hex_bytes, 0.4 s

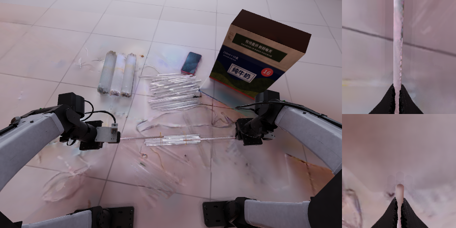R 301 558 154, -1 100 0, 5 0 -100, 6. L -257 554 139, 11 99 5, 6 4 -100, 6. Camera 590, 2 91 42, 100 -3 0

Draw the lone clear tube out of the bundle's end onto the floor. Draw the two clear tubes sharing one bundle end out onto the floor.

A658187D684F7FB809FFF5ED8227959437E87AFFFF
